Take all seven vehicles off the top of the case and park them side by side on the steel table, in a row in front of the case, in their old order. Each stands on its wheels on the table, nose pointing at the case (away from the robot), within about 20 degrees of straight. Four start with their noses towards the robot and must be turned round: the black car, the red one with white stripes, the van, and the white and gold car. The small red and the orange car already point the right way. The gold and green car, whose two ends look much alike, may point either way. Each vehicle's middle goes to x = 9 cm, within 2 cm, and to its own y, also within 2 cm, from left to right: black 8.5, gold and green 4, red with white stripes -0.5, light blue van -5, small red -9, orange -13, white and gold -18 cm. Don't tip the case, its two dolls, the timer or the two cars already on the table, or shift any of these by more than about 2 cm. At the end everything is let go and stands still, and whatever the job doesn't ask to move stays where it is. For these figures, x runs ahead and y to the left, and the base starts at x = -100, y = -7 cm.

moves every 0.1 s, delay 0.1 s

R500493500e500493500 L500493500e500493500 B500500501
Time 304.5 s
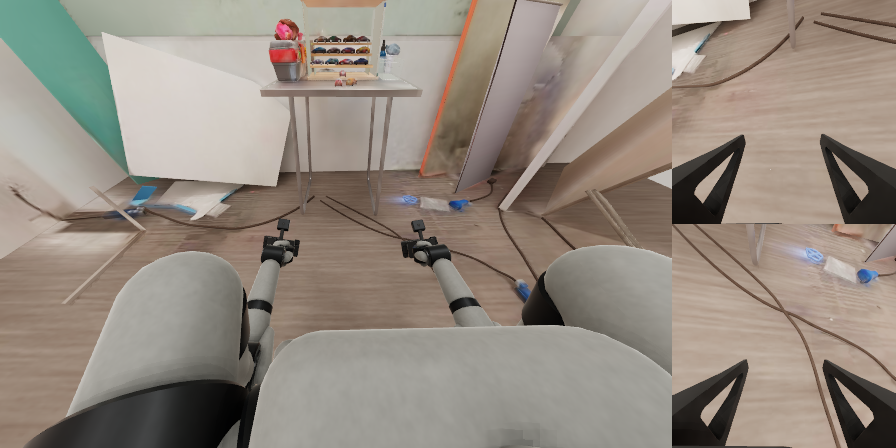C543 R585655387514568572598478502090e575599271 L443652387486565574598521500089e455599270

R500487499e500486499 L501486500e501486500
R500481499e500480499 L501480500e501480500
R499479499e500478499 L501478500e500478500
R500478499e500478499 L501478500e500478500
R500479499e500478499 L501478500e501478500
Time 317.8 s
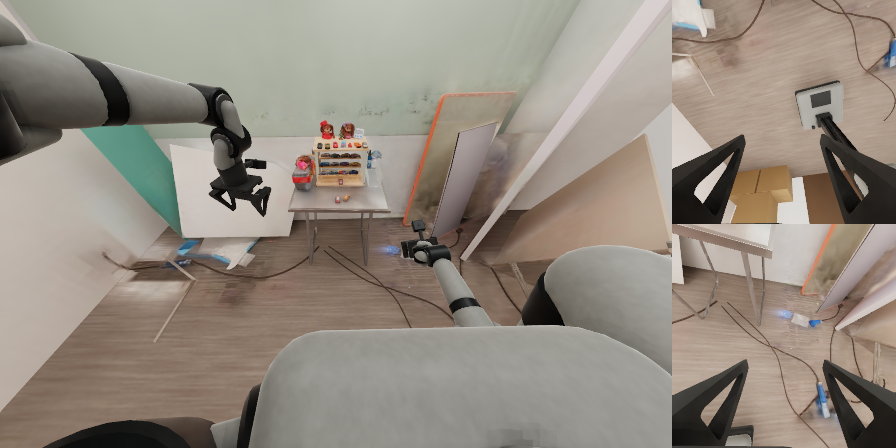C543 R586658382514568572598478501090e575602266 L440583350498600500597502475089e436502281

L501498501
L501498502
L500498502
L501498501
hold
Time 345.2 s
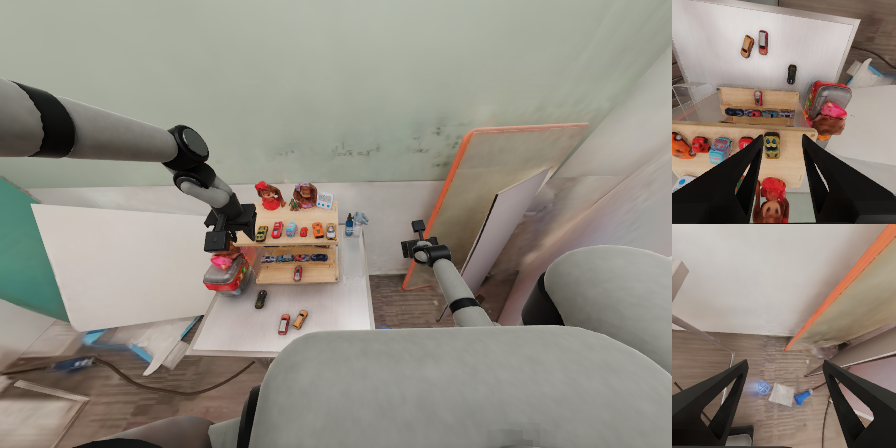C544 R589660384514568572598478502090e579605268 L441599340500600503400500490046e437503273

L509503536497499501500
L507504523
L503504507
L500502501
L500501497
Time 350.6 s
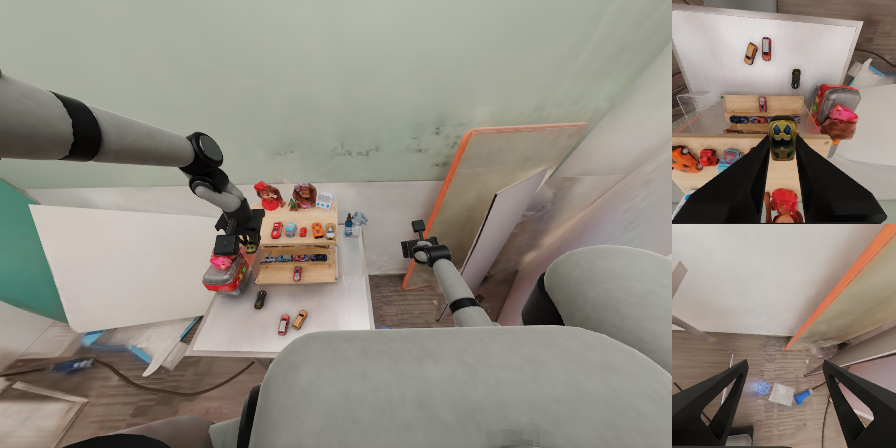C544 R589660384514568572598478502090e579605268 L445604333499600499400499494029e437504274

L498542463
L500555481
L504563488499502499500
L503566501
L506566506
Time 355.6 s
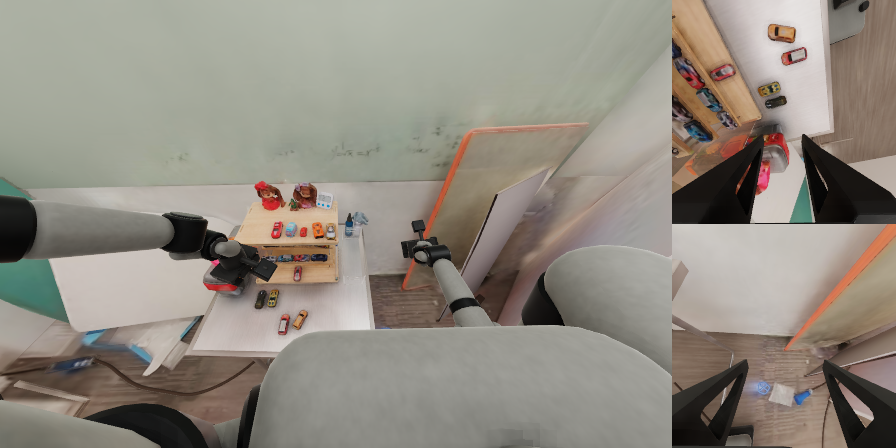C544 R589660384514568572598478502090e579605268 L439622320499600501479500402045e425509259

L492460506500455499500
L493465511499456499500
L493470516499456499500
L493478527500456499500
L494485533500456499500
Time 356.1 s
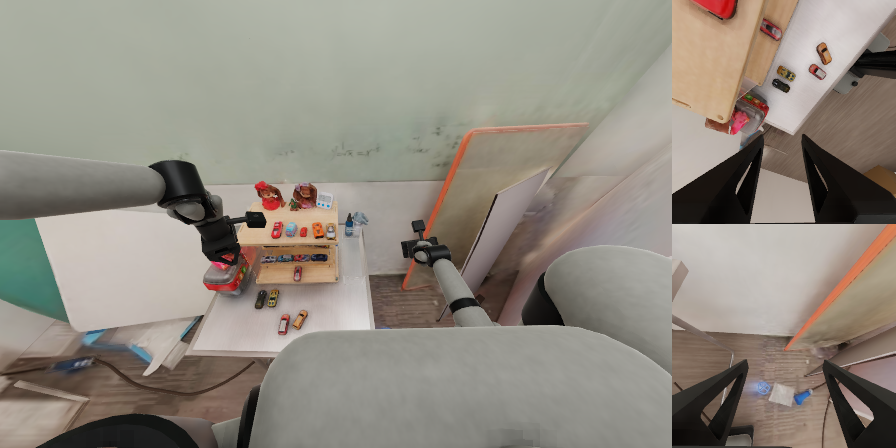C544 R589660384514568572598478502090e579605268 L434603328498600501557502418045e426506257

L496493538499456499500
L497497543498457498500
L498501547498459498500
L499504547498461499500
L503505536498472499500
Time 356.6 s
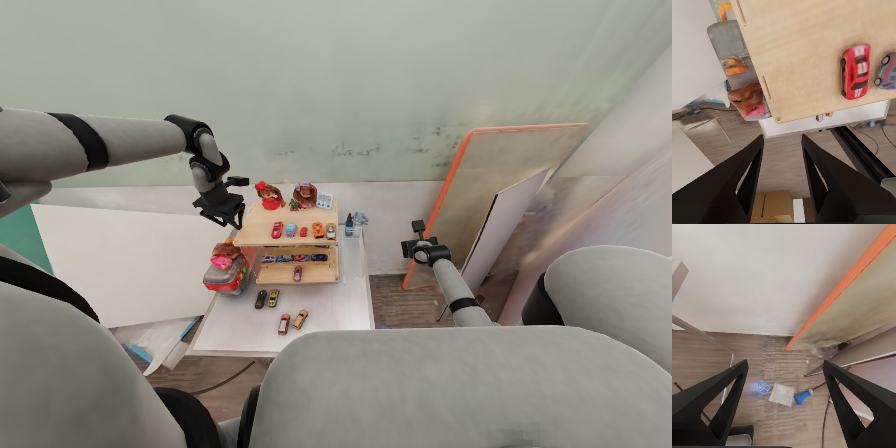C544 R589660384514568572598478502090e579605268 L428598350498600502599502484045e430515279

L506503526499482499500e534504532
L506501513500492499500e522497516
L505496508
L507494506502501498500
L503497503
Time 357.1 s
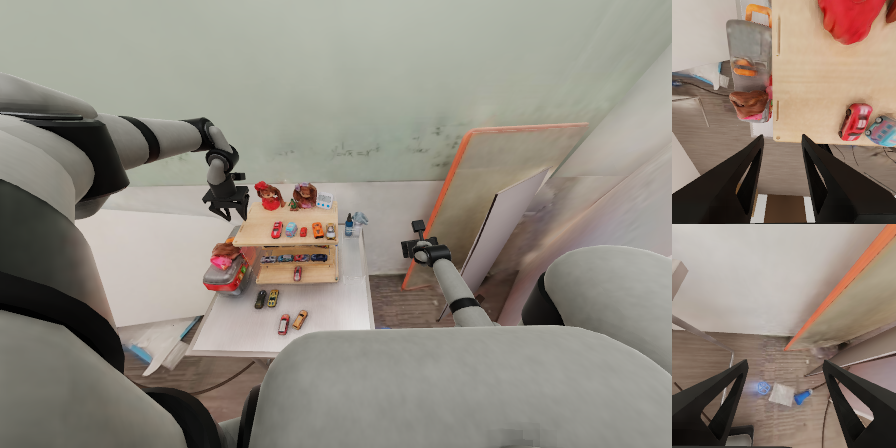C544 R589660384514568572598478502090e579605268 L428599358498600499600503507045e440519291

L503498501
L503499501
hold
hold
hold
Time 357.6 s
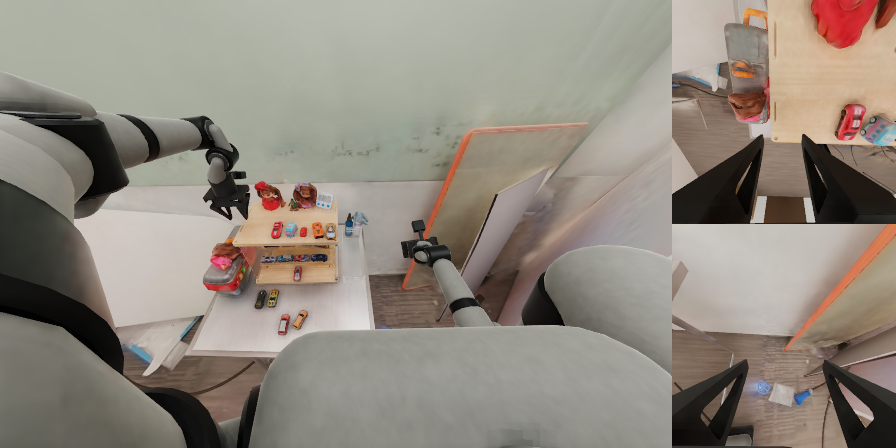C544 R589660384514568572598478502090e580605268 L429599359499600500600501507045e441518291

B501494500
B500490500
B500485500
B499482500
B499481500
B498481500
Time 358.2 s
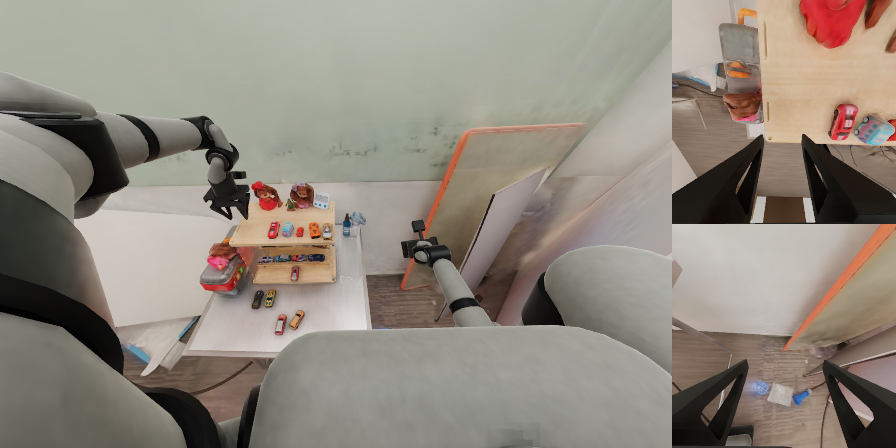C544 R587659382515568572598478501090e576604266 L426598359499600500600501505045e437518291

B498481500
B497481500
B497481500
B497481500
B497482500
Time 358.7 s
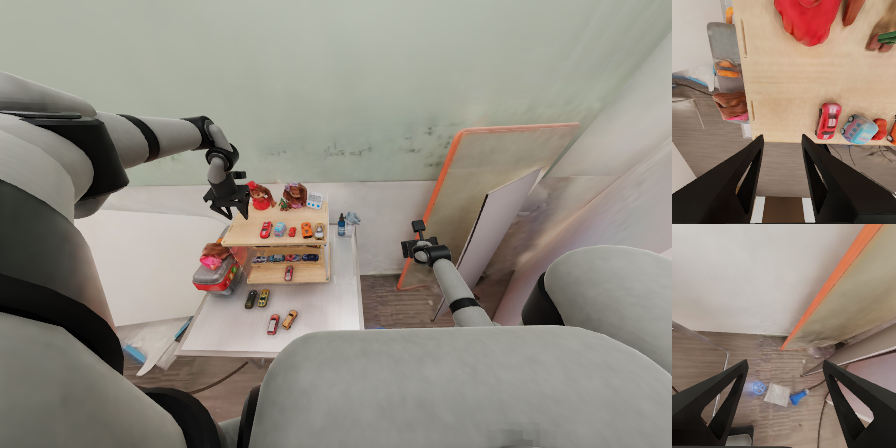C544 R583659382514568572598478501090e572604267 L422598359499600500600501505045e433518291

B497482500
B497482500
B497481500
B496481500
B496481500
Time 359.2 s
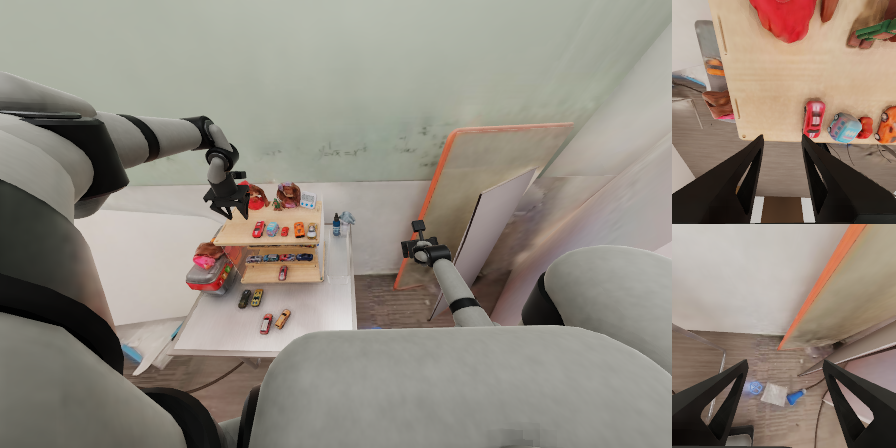C544 R586657384514568572598478501090e575601268 L426596360499600500600501506045e437515292

B496481500
B497481500
B497481500
B497481500
B497482500
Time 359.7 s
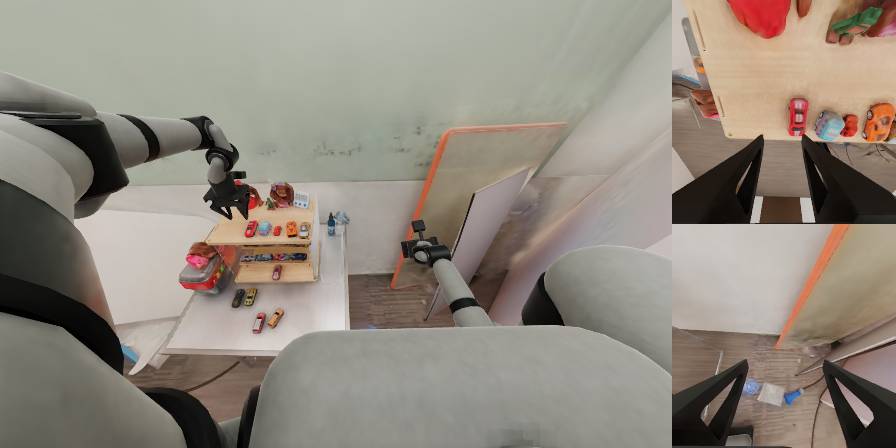C544 R586661381514568572598478501090e574605266 L425600358499600500600501505045e435519290

B497482500
B497487500
B498491500
B498495500
hold
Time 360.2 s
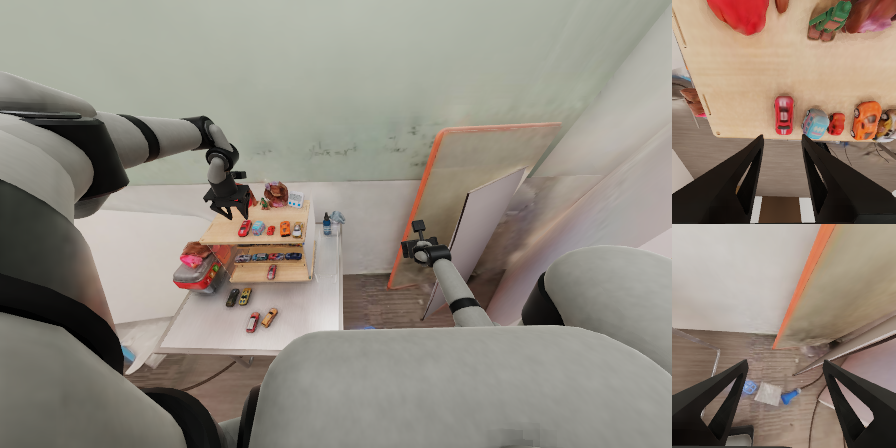C544 R587659384513568572598478503090e577604268 L426598358499600500600501507045e438518290

hold
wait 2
L500507501
L499515501
L500522500
L501523499e508506507
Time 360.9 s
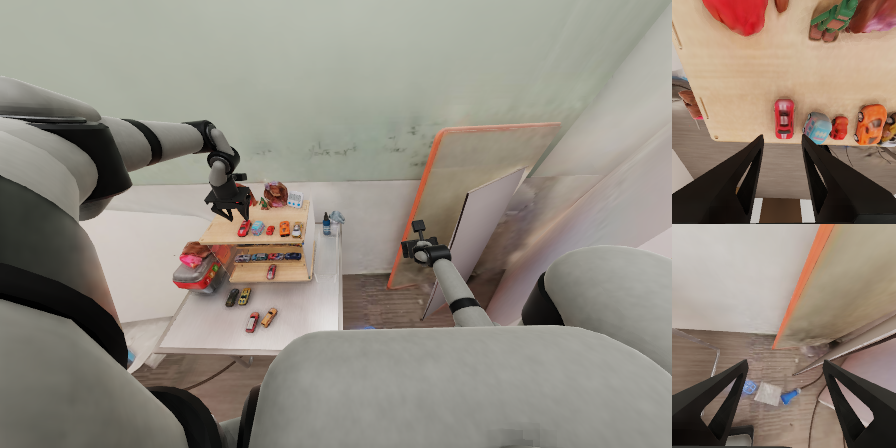C544 R586659384513568572598478503090e577604268 L426601358498600501600502507045e438519290

L501518500e509503506
L502512501
L504504504
L502504501
L500503500
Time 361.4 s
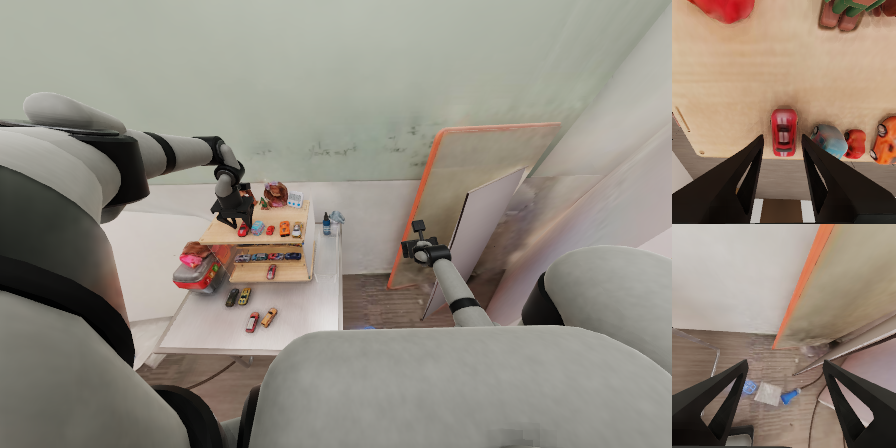C544 R586659384513568572598478503090e577604268 L426609358498600500600502506045e440521292

hold
L501500501500499499495
L501499501500499499495
L501499500500499499490
L501499500500500500490
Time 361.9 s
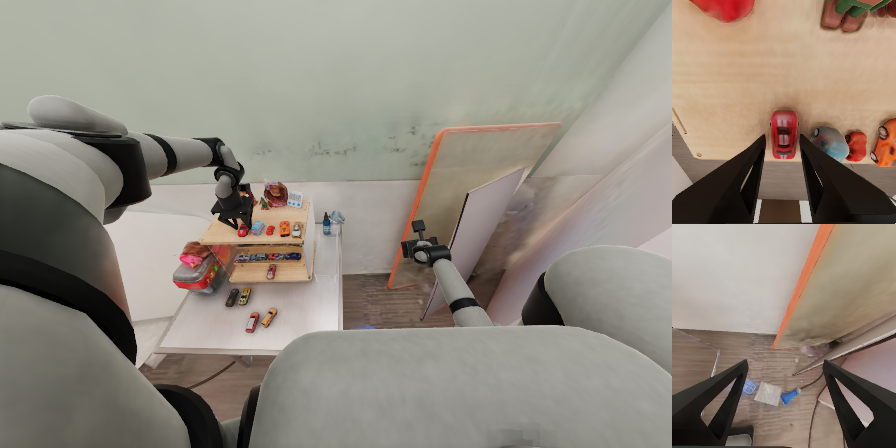C544 R586659384513568572598478503090e577604268 L426609358499600501600501507039e440522292

L500499499500500500490
L500499499500500500490
L500499500500499500490
L501499500500500500490
L499499500500500501495
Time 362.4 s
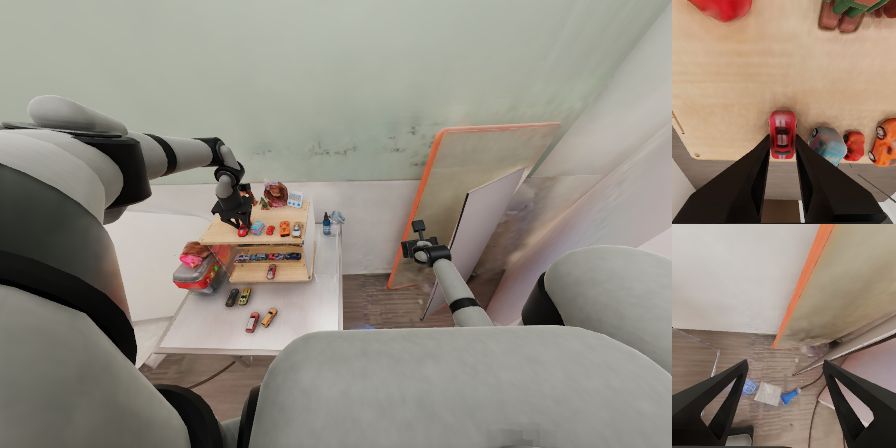C544 R586659384513568572598478503090e577604268 L426609358500600501600500508029e440522292

L498499500500500501495
L498492500500500500495
L499485500500500500505
L500474500e506483497
L500463500e508477496
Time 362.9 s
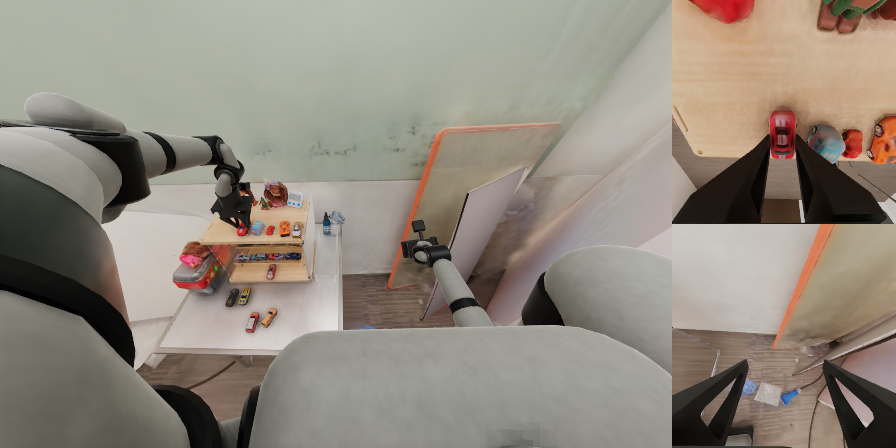C544 R586659384513568572598478503090e577604268 L426607358499600500600501507029e440521292

L501472501
L505486503
L503499499
L503501498
L503500499
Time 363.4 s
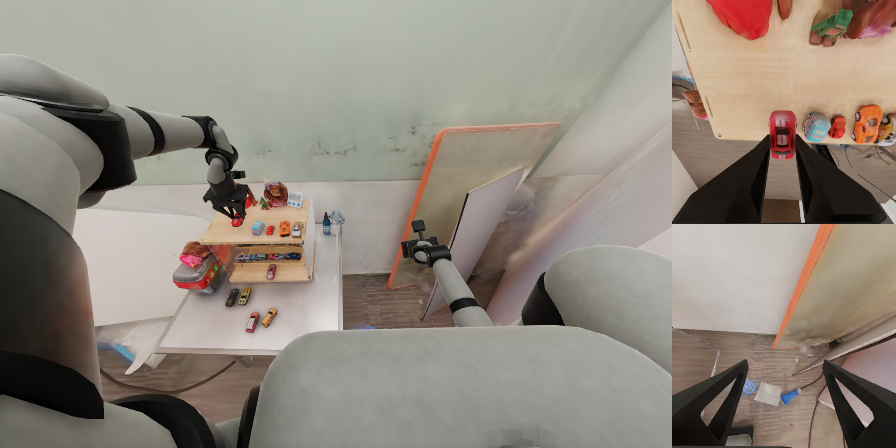C544 R586659384513568572598478503090e577604268 L425598359498600502600502508029e442515291

L502500499
hold
hold
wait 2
L500499492500506500500
L500499485500512500500
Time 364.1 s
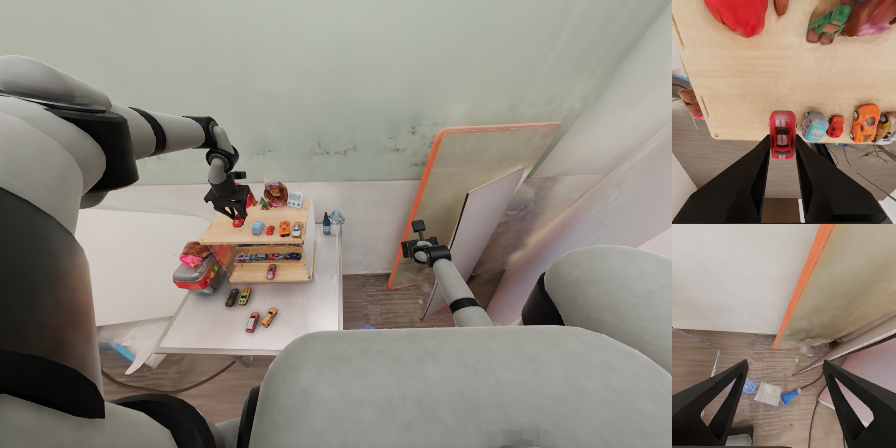C544 R586659384513568572598478503090e577604268 L426599358499600500600500506029e441515290

L498499472500522500500
L494495466502529501500
L495497457501537500500
L495499454501542499500
L496502456501544499500
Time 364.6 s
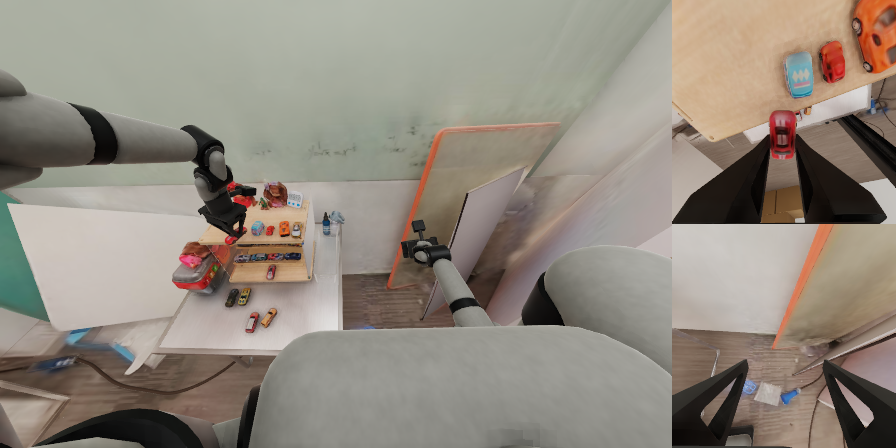C544 R586659384513568572598478503090e577604268 L428602341499600498590500456029e433507275

L498505460502544499500
L499510470502544499500
L501516475501544499500
L500523483501544500500
L502528486500545499500
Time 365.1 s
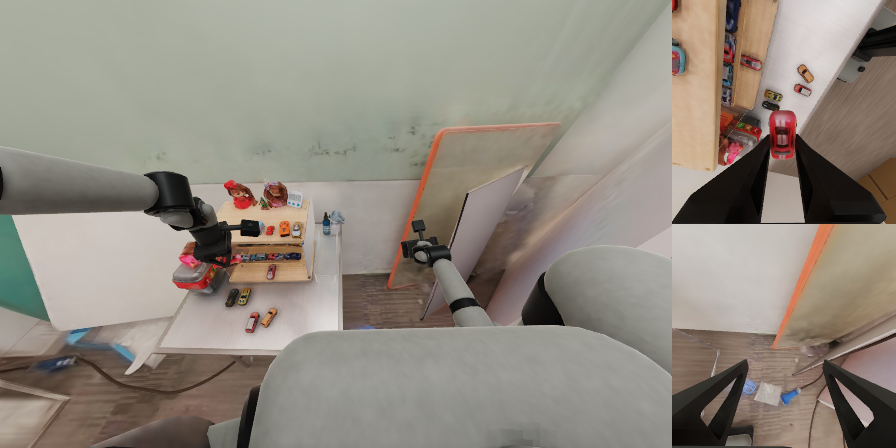C544 R586659384513568572598478503090e577604268 L427609324498600500531500405029e428502258

L502533493500545499500e492515508
L499538496501545500500e492521516
L503543498500544498500
L500545499499544499500
L506546504500546499500
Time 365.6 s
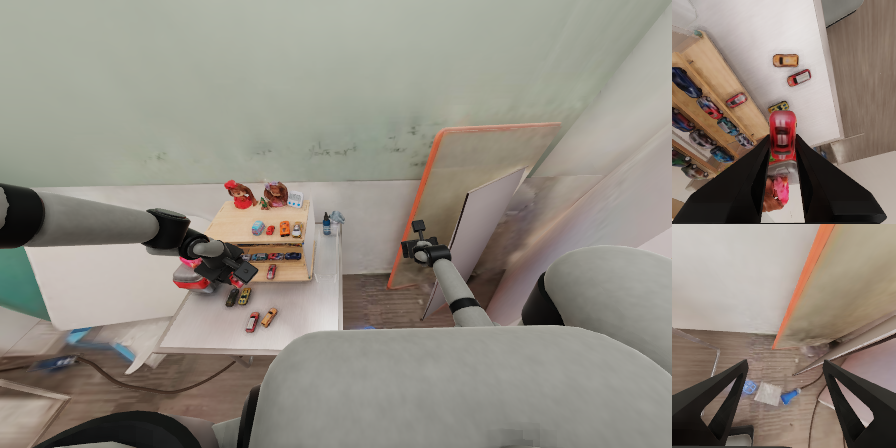C544 R586659384513568572598478503090e577604268 L426627321497600502452500412029e426510264

L509546506500546499500
L509547510499546499500e511540538
L509548513498546499500e515545536
L510551514498540498500
L510554511498535498500
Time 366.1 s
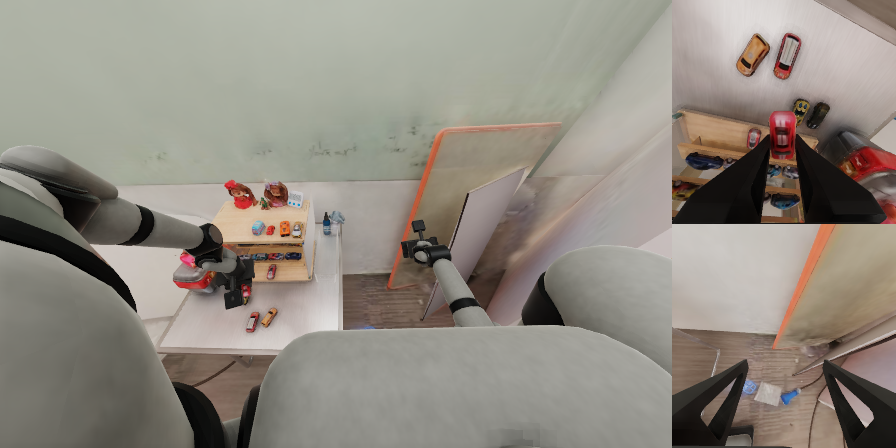C544 R586659384513568572598478503090e577604268 L425650328497600504403498474029e431527283

L510544505498519498500
L510532500499506498500
L506520499
L500515501
L500512501
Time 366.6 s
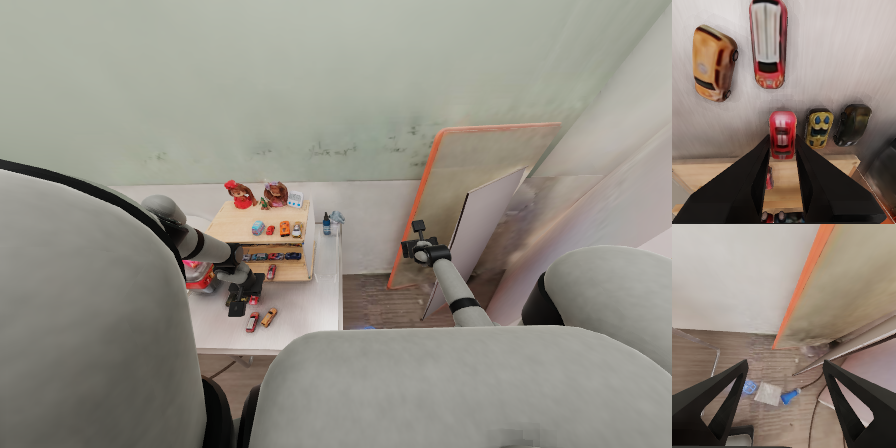C544 R586659384513568572598478503090e577604268 L426668329498600502400498497029e438545291

L504512501
L505507499
L504502500
L503499501
L503499501
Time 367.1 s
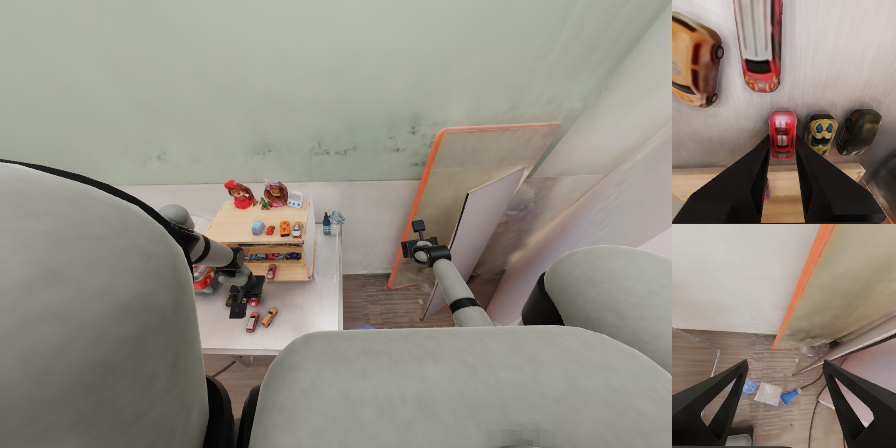C544 R586659384513568572598478503090e577604268 L426671330498600502400498497029e440549291

L503499501
L503499501
L502499501
hold
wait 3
L500499500500500499514
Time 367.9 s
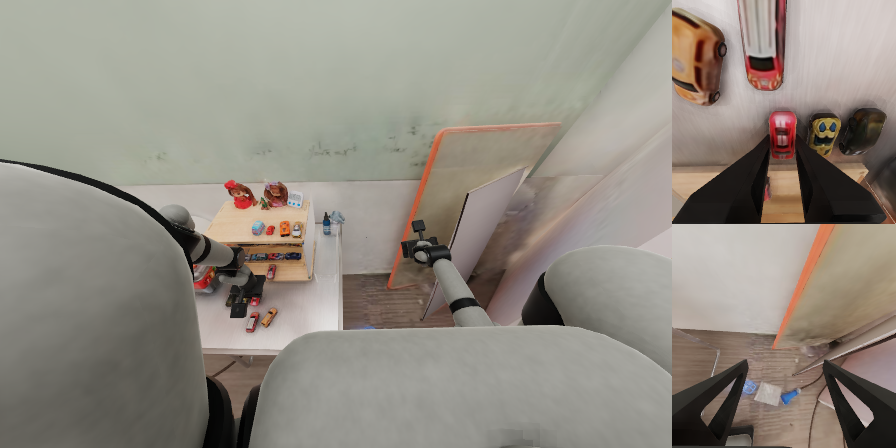C544 R586659384513568572598478503090e577604268 L426671330499600503400499498029e440549292

L500499499499500499511
L500499499499500500507
hold
hold
hold
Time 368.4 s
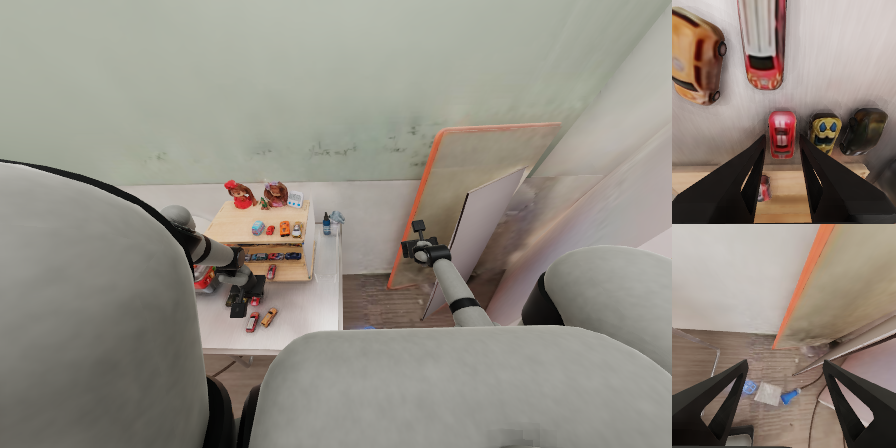C544 R586659384513568572598478503090e577604268 L426671330500600502400500498039e440549292

L497497500
L495497500
L493491500
L492486500
L493474501
L492468499
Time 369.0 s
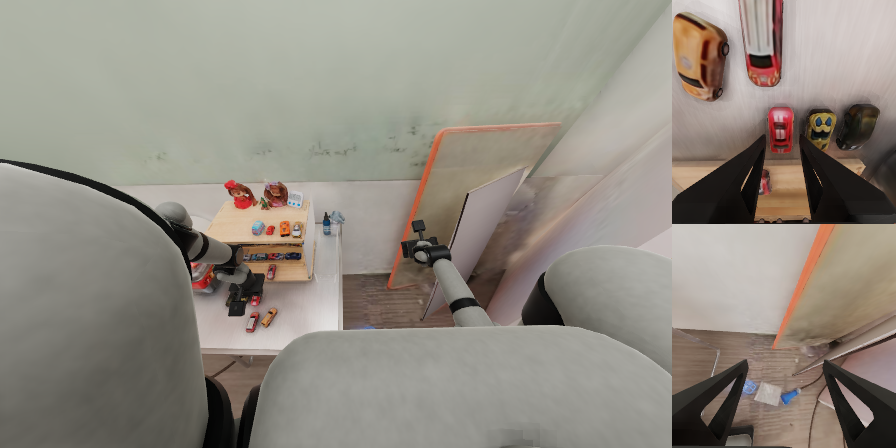C544 R586659384513568572598478503090e577604268 L426668330500600502400500498039e439546291

L493457494501488501506
L492450489501477502506
L491444482499465501500
L489443481499457501500
L494443483500454501500
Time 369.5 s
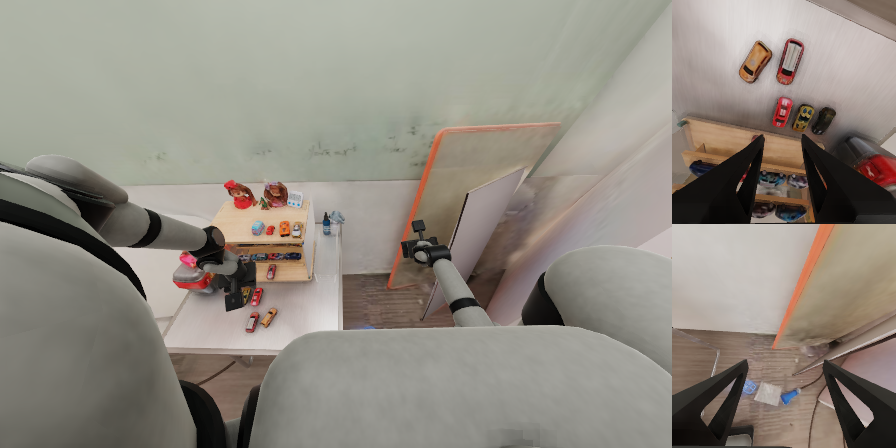C544 R586659384513568572598478503090e577604268 L427647325501600501407501463044e430526281

L496445488500454502500
L499445493500454501500
L500446496500453501500
L502449499500454501500
L504452501500454500500
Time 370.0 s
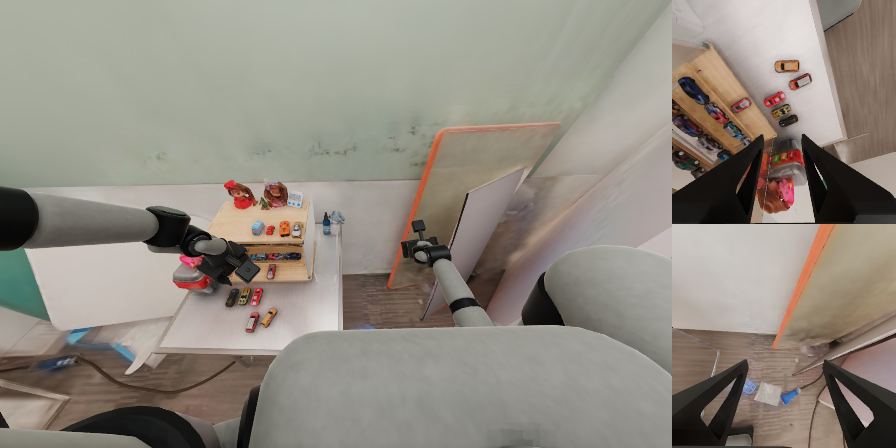C544 R586659384513568572598478503090e577604268 L429621321499600501464500407044e425508260

L507457509500454500500
L509459516500454500500
L511468524500455500500
L515476529499456499500
L514486539500457499500
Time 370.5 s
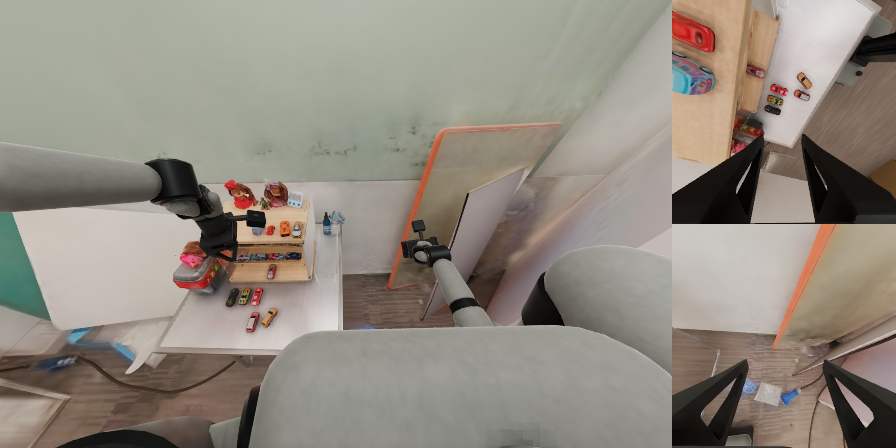C544 R586659384513568572598478503090e577604268 L433601329500600501545501411044e426503257

L510493542499456500500
L509500543498458500500
L510503544498460500500
L507506532498471500500
L506507520497481500500
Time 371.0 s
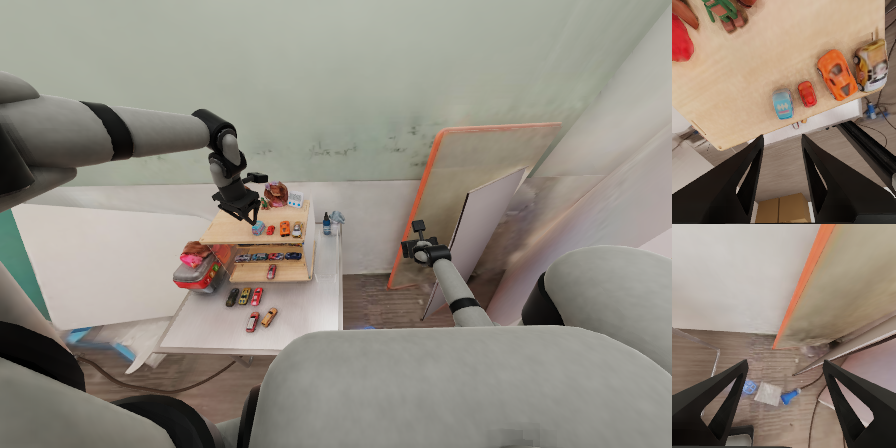C544 R587659384513568572598478503090e577604268 L436596353500600504594502465044e432511280

L504505507497491500500
L501501502499497500500
L500500498
L499499498
L499499498
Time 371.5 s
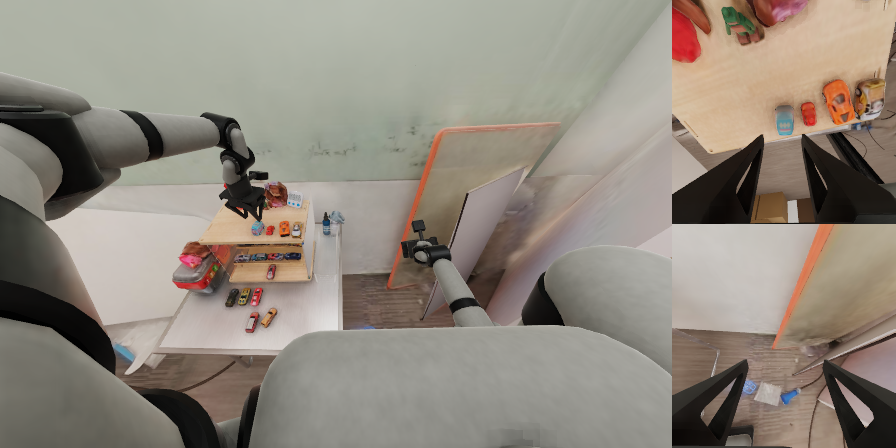C544 R586659384513568572598478503090e577604268 L437598357500600502597501477044e435516287

L499499498
L499499498
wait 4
L500508500500497500500
L500516499499494500500
L499523499499495500500
L500525499
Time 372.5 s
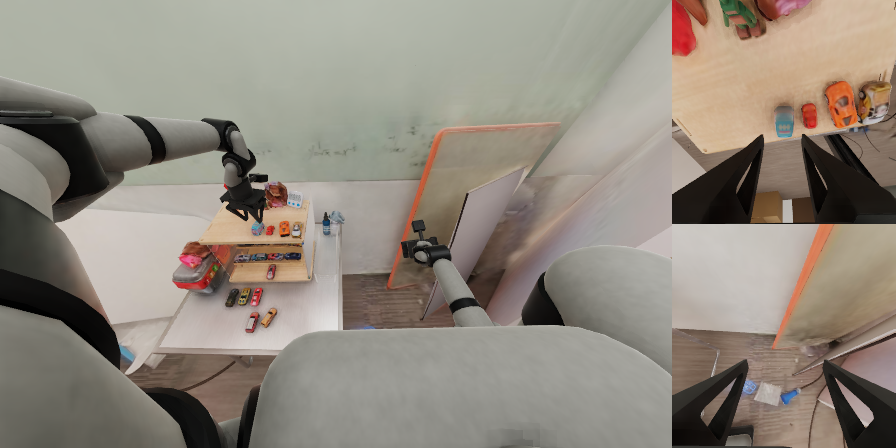C544 R586659384513568572598478503090e577604268 L437601356499600501598501481044e436517287

L501520501
L499515501
L499510501e505500503
L498506502e506498503
L501502502
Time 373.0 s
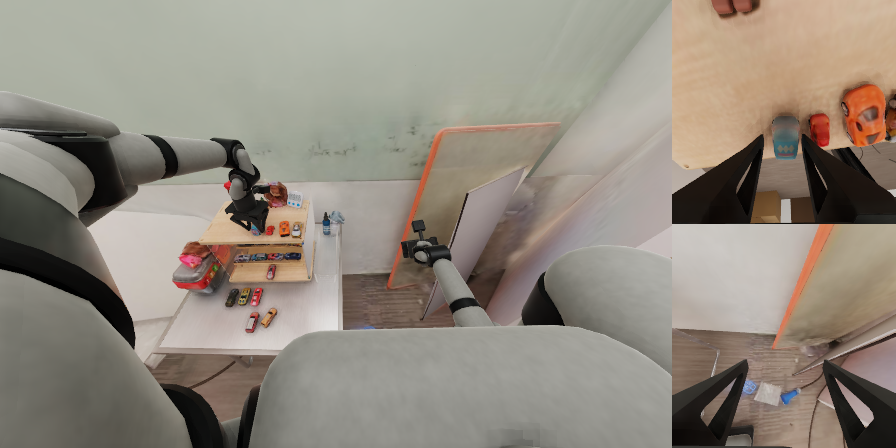C544 R586659384513568572598478503090e577604268 L436610355499600499598501482044e436520289

L504496506
L503498504501500499495
L502498503501500499495
L502498503501500499490
L501498502501500500490
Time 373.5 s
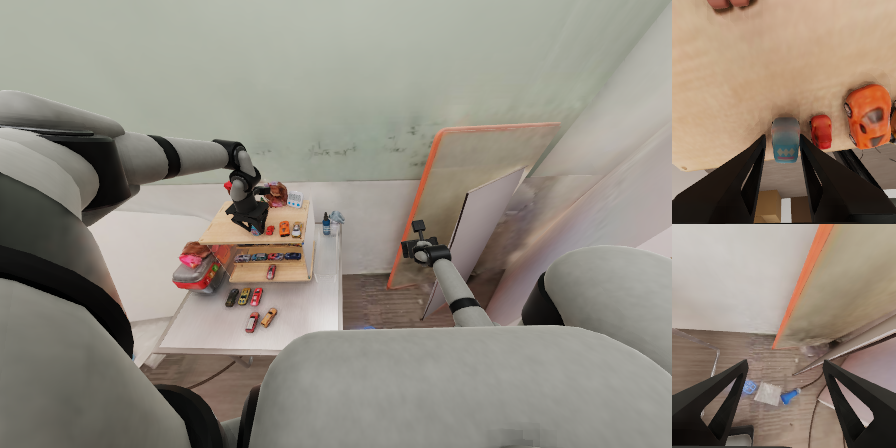C544 R586659384513568572598478503090e577604268 L437610356499600499598501482038e437520290

L500498502501500500490
L500499501500500500490
L499499500500500500490
L500499499500500500490
L500499499500500500495
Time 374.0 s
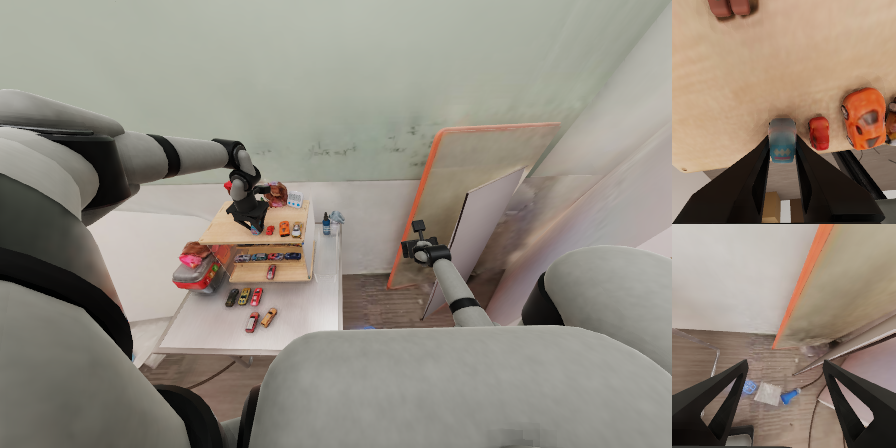C544 R586659384513568572598478503090e577604268 L437610356499600500598501482027e437520290

L500499500500500500495
L500492500500500500495
L499485500500500500505
L500473500
L500465500
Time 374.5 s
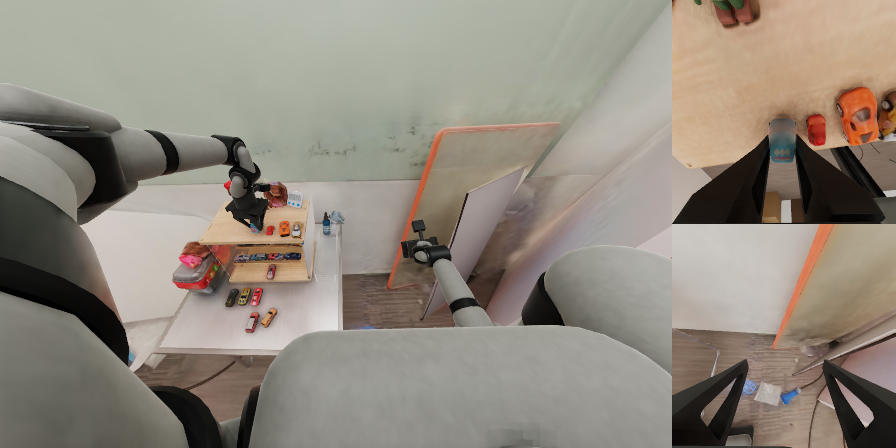C544 R586659384513568572598478503090e577604268 L437607356499600500598501482027e437519289

L499475500
L500489500
L501500497
L500502496
L500502496
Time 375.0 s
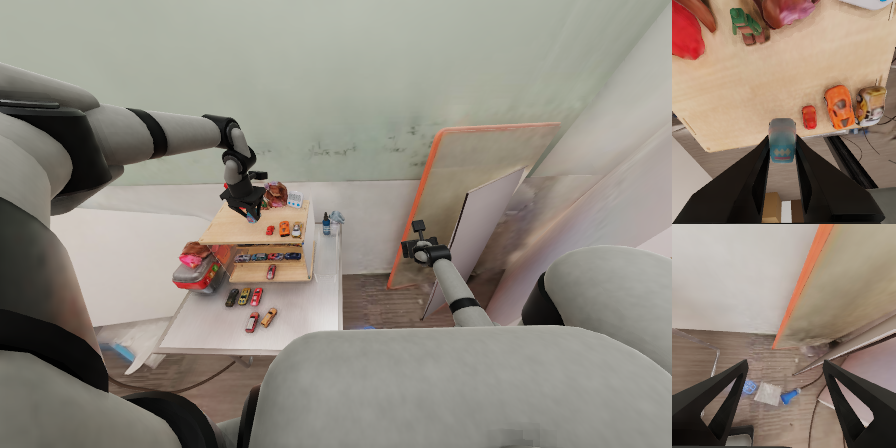C544 R586659384513568572598478503090e577604268 L437598358499600502598501482027e437515288

L500501496
L499500498
hold
hold
hold
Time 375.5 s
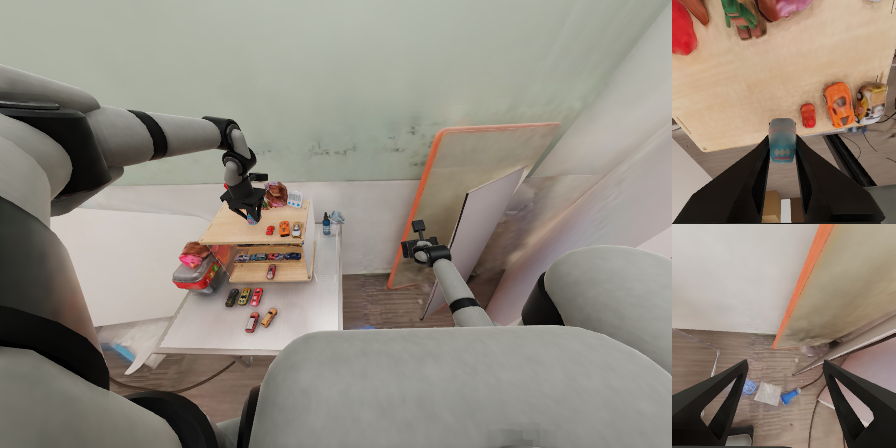C544 R586659384513568572598478503090e577604268 L437599357500600501598500482027e437514287

L500499492500506500500
L500499485500512501500
L498500472500523501500
L497497467502531500500
L497499457501538500500
L495501455501543500500
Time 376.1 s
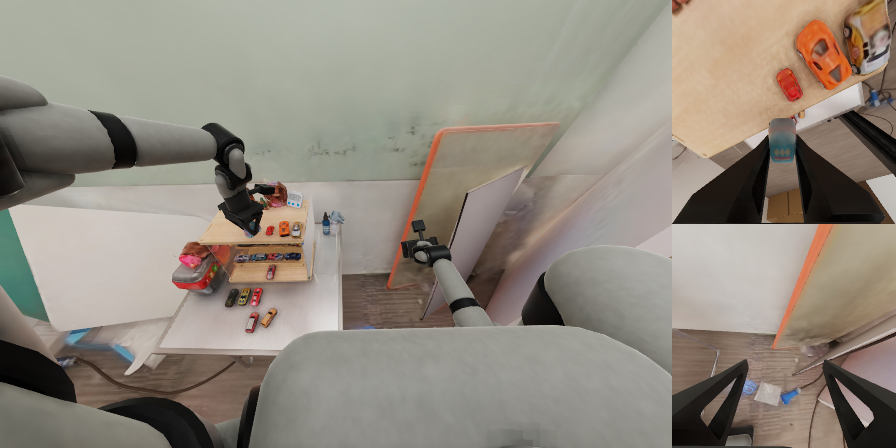C544 R586659384513568572598478503090e577604268 L439601343499600499584500446027e431510276

L497505458501545500500
L498508464502545500500
L500516473502546499500
L500523479501546499500
L499531487501546500500
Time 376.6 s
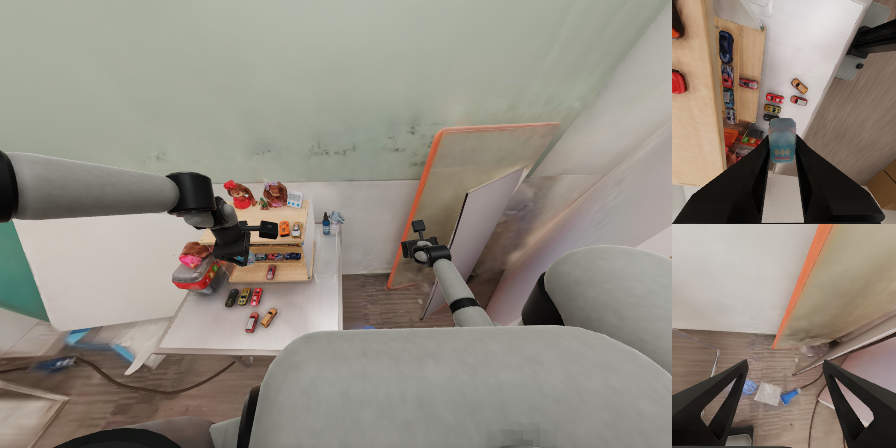C544 R586659384513568572598478503090e577604268 L439609324499600500518500402027e426504258

L499537491500545500500
L499543498500545501500
L503547500500547500500
L506549504500548499500
L505550506499547499500
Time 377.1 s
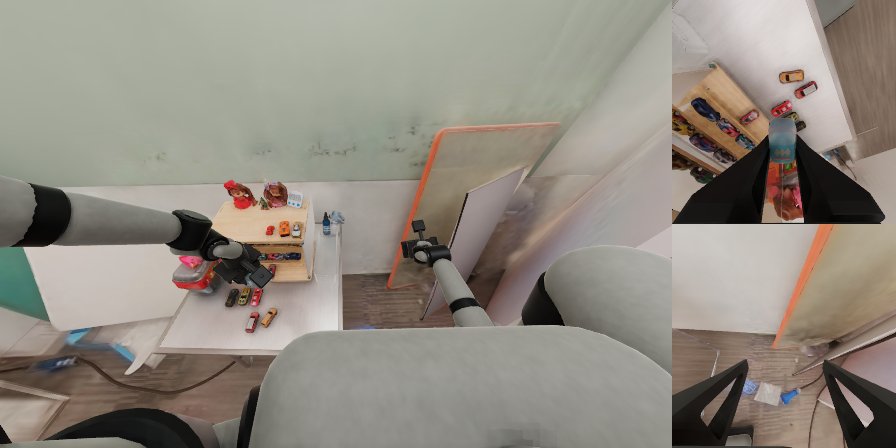C544 R586659384513568572598478503090e577604268 L437629322498600502441501419027e427511266

L508552511499547500500e513540543
L510553514499548499500e517545542
L511555516499542498500
L511557515498537499500
L512546508498522498500
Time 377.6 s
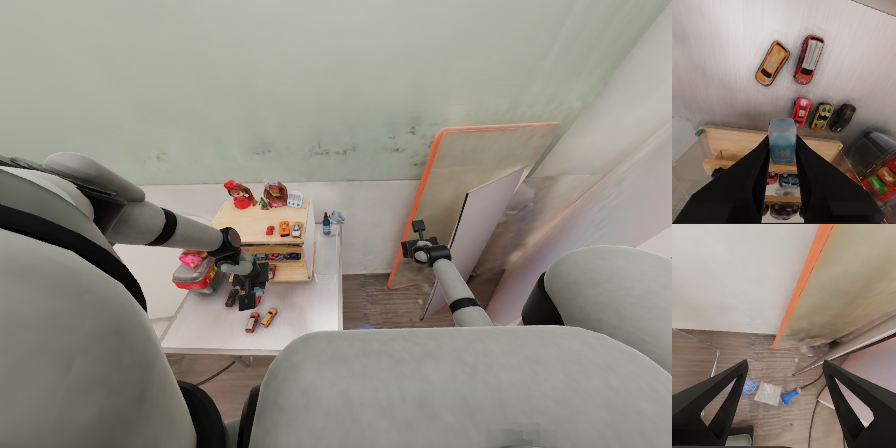C544 R586659384513568572598478503090e577604268 L435655329497600504401498484027e433530286

L512534501498508497500
L507522498
L500516501
L502513501
L505512502
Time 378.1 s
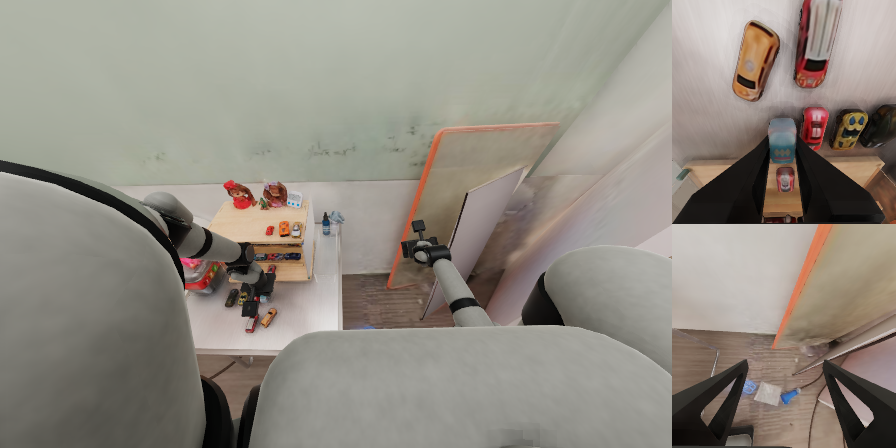C544 R586659384513568572598478503090e577604268 L436669330498600502400499497027e439544292

L506507501
L505502502
L504499503
L504498503
L504498503
L504498503
L503498502
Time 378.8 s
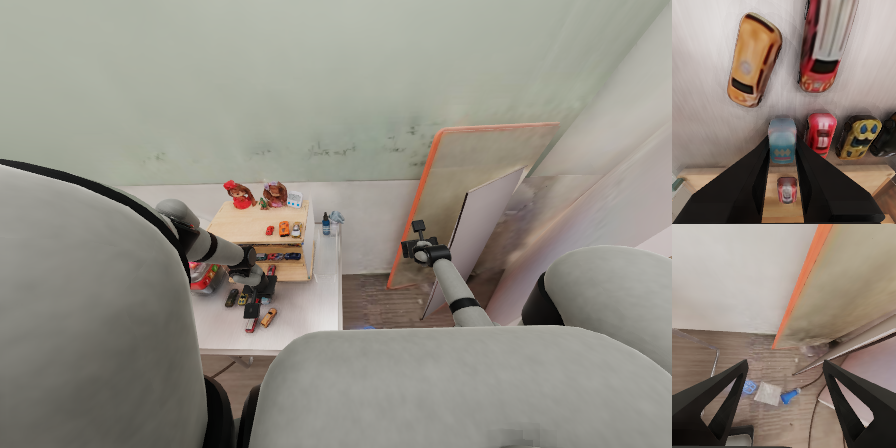C544 R586659384513568572598478503090e577604268 L437672330499600501400499497028e440547292

L502498502
hold
hold
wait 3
L500499500500500500514
L500500499500500500511
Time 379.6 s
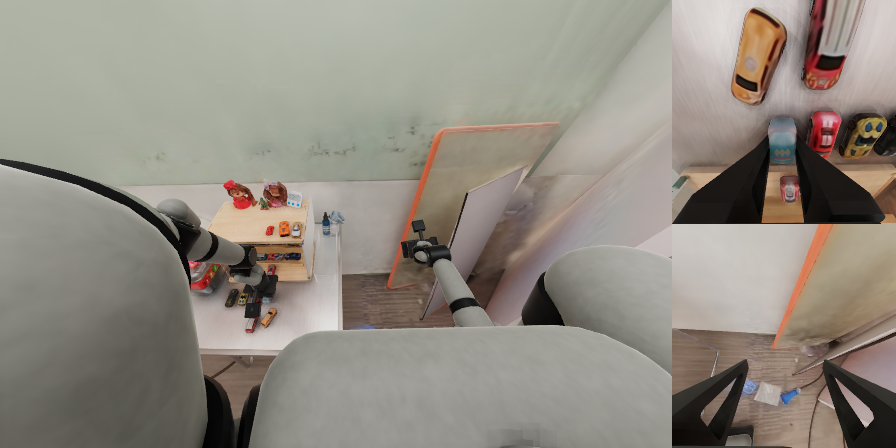C544 R586659384513568572598478503090e577604268 L437672330500600502400500497029e440547292

L500499499500500500507
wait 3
L497499499
L495498500
L494492500
L493486500
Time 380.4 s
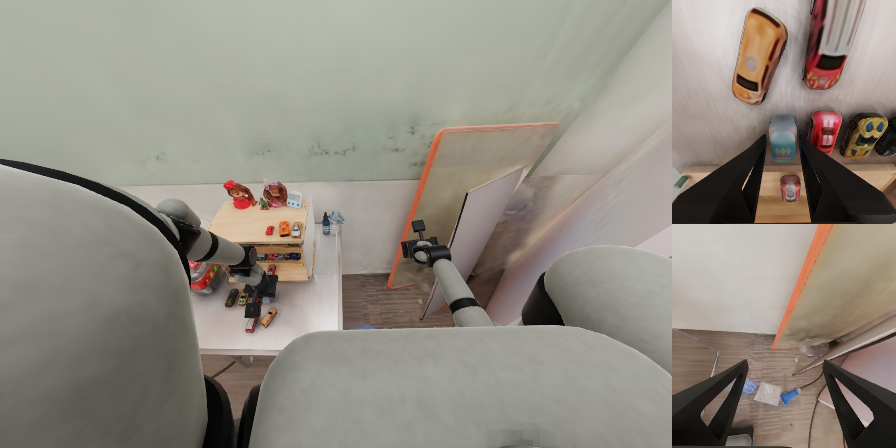C544 R586659384513568572598478503090e577604268 L437671330500600502400500498038e440546292

L492475500
L493468499
L495458494
L494451490
L494442483
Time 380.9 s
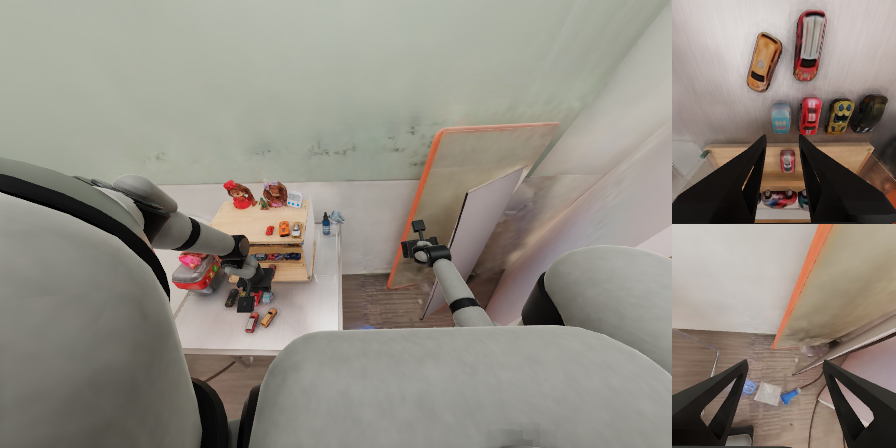C544 R586659384513568572598478503090e577604268 L437658329502600502400502499038e436534288

L494437480500500502500
L498432484
L501431491e489453460
L505430499e492460462
L507432502
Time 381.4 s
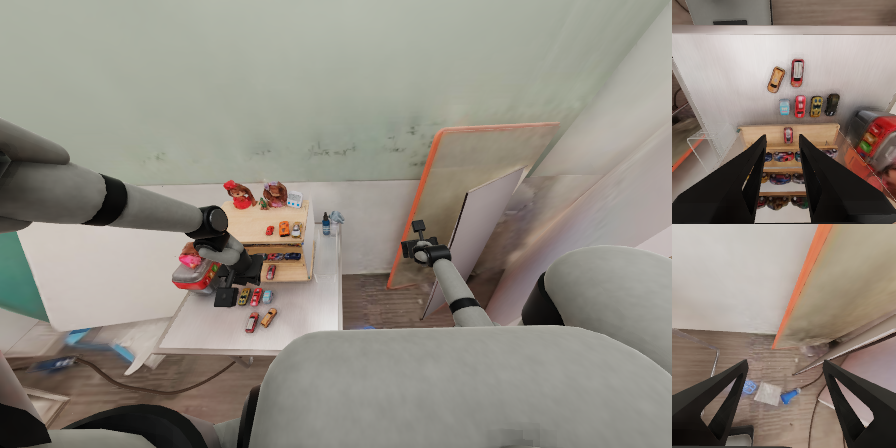C544 R586659384513568572598478503090e577604268 L438628321501600501400501500038e432510275

L510436515500500501500
L515440528
L515457547
L516472556
L514488557
